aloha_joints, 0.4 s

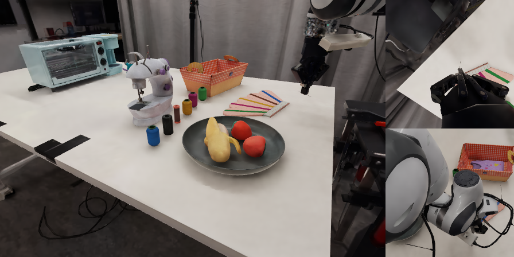R joints -23 14 -11 -155 12 169 3, 324 -248 75, 1 -2 -100, 75 66 0, 1. Camera 390 518 320, 36 -80 -49, -92 -39 -3
[-0.406, 0.241, -0.195, -2.697, 0.208, 2.951, 0.057, 0.01]

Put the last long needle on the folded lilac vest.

[-0.376, 0.214, -0.218, -2.705, 0.188, 2.913, 0.091, 0.00]
